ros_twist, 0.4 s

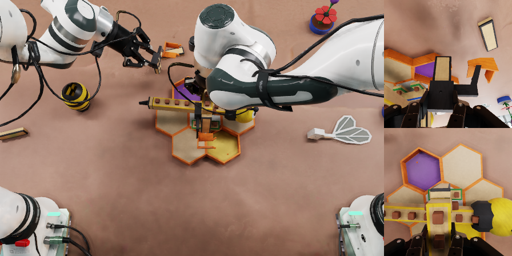R 337 -17 194, 1 1 -100, -5 -100 -1, 32. L 494 162 161, -7 -67 -74, 96 -25 14, 38. Camera -89 19 1042, 36 1 -93, 0 -100 -2

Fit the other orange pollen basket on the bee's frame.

right_twist: {linear: {x: 0.000, y: 0.000, z: 0.000}, angular: {x: 0.00, y: 0.00, z: 0.00}}
right_gripper: {position: 0.000}
left_twist: {linear: {x: -0.077, y: -0.089, z: 0.007}, angular: {x: -0.03, y: 0.11, z: 0.15}}
left_gripper: {position: 0.000}
